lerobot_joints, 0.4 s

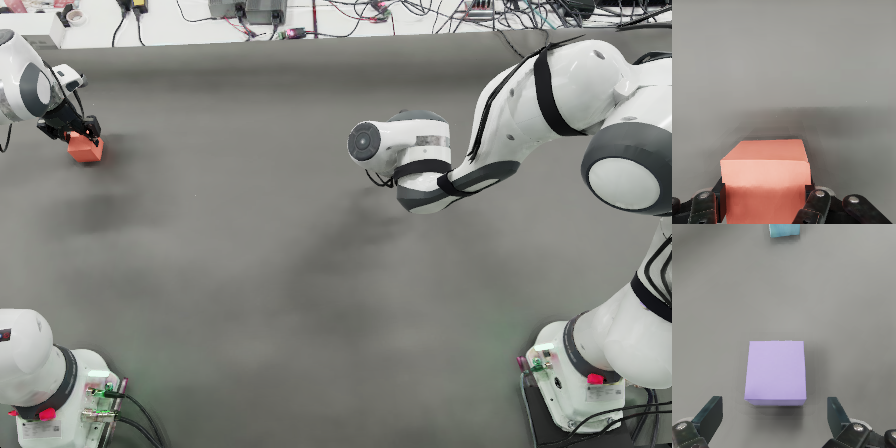R joints 41 22 2 -125 -50 131 135, 451 -244 83, 35 -45 -82, -78 -62 1, 85. L joints 7 33 1 -112 -2 146 10, 614 609 40, 2 0 -100, 0 -100 0, 55. Camera -161 -17 1033, 45 -2 -89, -6 -100 0
{"right_j1.pos": 40.6, "right_j2.pos": 22.0, "right_j3.pos": 2.4, "right_j4.pos": -125.5, "right_j5.pos": -49.9, "right_j6.pos": 130.6, "right_j7.pos": 134.9, "right_grip.pos": 100, "left_j1.pos": 7.2, "left_j2.pos": 33.2, "left_j3.pos": 1.3, "left_j4.pos": -112.0, "left_j5.pos": -2.2, "left_j6.pos": 145.6, "left_j7.pos": 10.1, "left_grip.pos": 65}

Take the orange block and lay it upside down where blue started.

{"right_j1.pos": 40.6, "right_j2.pos": 22.0, "right_j3.pos": 2.4, "right_j4.pos": -125.5, "right_j5.pos": -49.9, "right_j6.pos": 130.6, "right_j7.pos": 134.9, "right_grip.pos": 100, "left_j1.pos": 7.2, "left_j2.pos": 33.4, "left_j3.pos": 1.3, "left_j4.pos": -112.0, "left_j5.pos": -2.0, "left_j6.pos": 145.6, "left_j7.pos": 10.0, "left_grip.pos": 25}
